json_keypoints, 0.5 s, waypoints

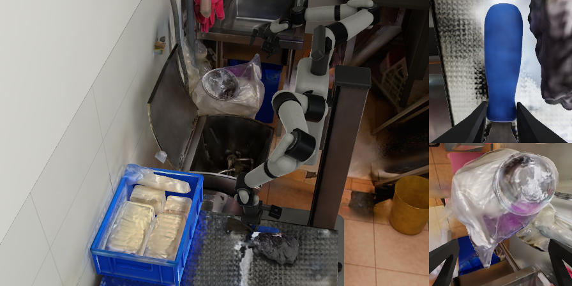R 280 -377 297, 42 1 -91, 91 1 42, 89. L 190 383 26, -18 2 -98, 7 100 1, 30. Base. Camera 117 1633 1627, 13 -72 -69, -98 -18 0
{"right": {"points": [229.7, -378.1, 405.6, 230.6, -377.1, 273.8, 329.5, -376.5, 319.5]}, "left": {"points": [211.8, 380.5, 144.1, 192.0, 407.4, 26.2, 188.7, 357.8, 25.9]}, "base": [0.0, 0.0, 0.000]}

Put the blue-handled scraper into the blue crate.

{"right": {"points": [229.7, -378.1, 405.4, 230.5, -377.0, 273.7, 329.4, -376.5, 319.3]}, "left": {"points": [241.6, 385.9, 232.5, 221.6, 394.7, 114.1, 223.4, 374.8, 114.0]}}
